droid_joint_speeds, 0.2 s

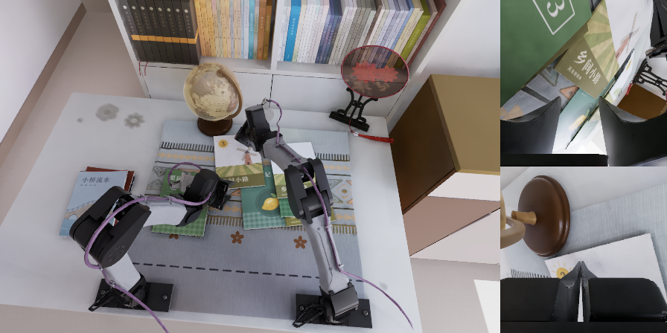R joints 26 147 115 -8 -3 48, 571 38 26, 67 38 -64, -11 -80 -59, 0. L joints -33 99 38 18 -10 -99, 345 49 35, 69 -25 -68, 64 -23 73, 49. Camera -100 -35 966, 50 2 -87, 7 -100 2

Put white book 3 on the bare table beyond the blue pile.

[0.00, 0.05, -0.08, 0.16, -0.01, -0.01, 1.00, 0.00, 0.13, 0.00, 0.11, 0.00, 0.00, 0.42]
